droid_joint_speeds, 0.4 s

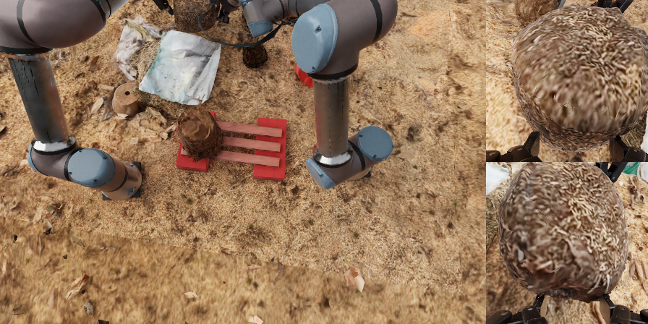R joints 112 -59 97 -163 -82 124, 637 10 114, 47 34 -81, 88 -22 42, 62. L joints 70 -51 72 -107 -119 -97, 679 191 106, -21 -43 -88, -97 23 11, 79. Camera -243 -12 978, 27 -2 -96, -9 -100 -1

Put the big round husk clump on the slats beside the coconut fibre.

[0.00, -0.06, -0.07, 0.13, 0.00, 0.00, 0.30, 0.00, -0.02, -0.11, 0.13, 0.00, 0.00, 0.11]
